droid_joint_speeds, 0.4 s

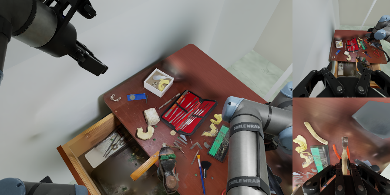R joints -60 -143 -56 -84 93 15, 712 -31 29, -21 -6 -98, 24 -97 0, 22. L joints -44 -53 -110 -85 71 41, 372 368 437, 48 2 -88, 2 -100 -1, 88. Camera 222 0 851, 35 41 -84, 76 -66 0

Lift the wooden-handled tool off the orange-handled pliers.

[0.00, 0.04, 0.05, -0.09, 0.00, 0.00, 1.00, 0.00, 0.00, 0.00, 0.00, 0.00, 0.00, 0.00]
